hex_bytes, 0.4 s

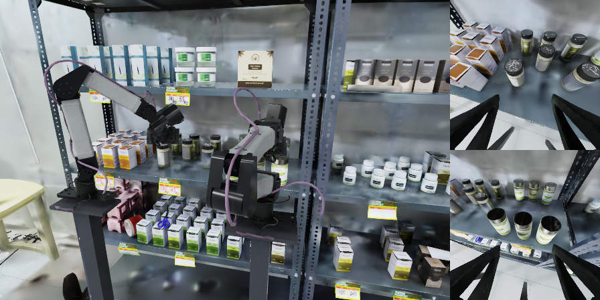R 142 298 929, 1 48 88, 100 1 -1, 80. L -255 321 1123, -5 54 84, 100 1 5, 78. Camera 477, 0 31 95, 100 0 0

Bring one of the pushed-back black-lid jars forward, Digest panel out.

8008008008008008001A07BDAD287388E8C182F250
